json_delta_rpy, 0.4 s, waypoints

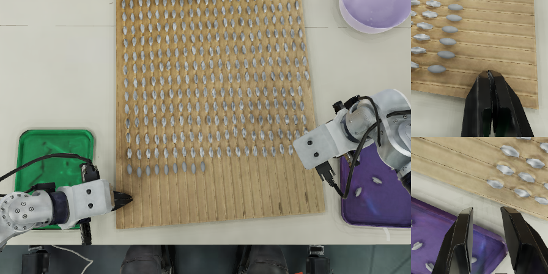R 292 -201 36, -6 11 -99, 90 44 0, 26. L 196 137 16, 16 -75 -64, -98 -19 -2, 0. Camera 146 12 721, 22 -1 -98, 2 -100 1

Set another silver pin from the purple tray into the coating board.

{"right": {"position": {"x": 12.7, "y": -56.0, "z": 0.6}, "rotation": {"roll": -8.5, "pitch": -4.3, "yaw": 5.7}, "grip": 0.31}, "left": {"position": {"x": -5.0, "y": 3.8, "z": -7.7}, "rotation": {"roll": 1.5, "pitch": 1.5, "yaw": 0.1}}}
